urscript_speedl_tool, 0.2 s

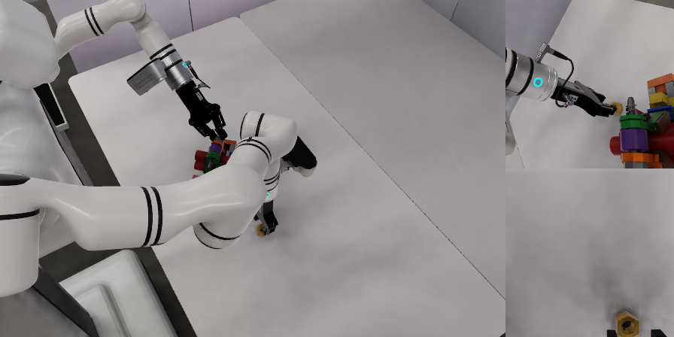R 18 888 473, 0 100 1, 50 1 -87, 36. L -81 772 632, 54 66 -52, -69 70 18, 22. Camera 935, 0 82 57, 100 0 0

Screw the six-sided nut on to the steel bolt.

speedl(in_tool([0.000, -0.001, 0.046, 0.00, 0.00, 0.00]), a=5) # right
rq_move(108) # right
speedl(in_tool([0.000, 0.000, 0.000, 0.00, 0.00, 0.00]), a=5) # left
rq_move(219) # left
